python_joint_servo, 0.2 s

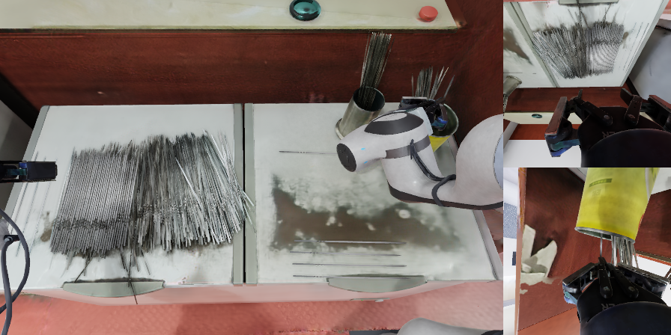R joints -30 8 37 -137 -110 108 129, 594 -496 273, 53 -83 -14, 79 55 -26, 3. L joints 4 -63 6 -158 1 125 8, 347 397 402, 48 -2 -88, 1 100 -1, 88. Camera 79 6 918, 46 -2 -89, -2 -100 1
right.servo_j([-0.532, 0.143, 0.648, -2.387, -1.919, 1.881, 2.248])
right.gripper.move(0.003)
left.servo_j([0.065, -1.095, 0.106, -2.765, 0.011, 2.175, 0.135])
left.gripper.move(0.088)

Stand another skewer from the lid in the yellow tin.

right.servo_j([-0.521, 0.153, 0.645, -2.413, -1.982, 1.816, 2.316])
right.gripper.move(0.000)
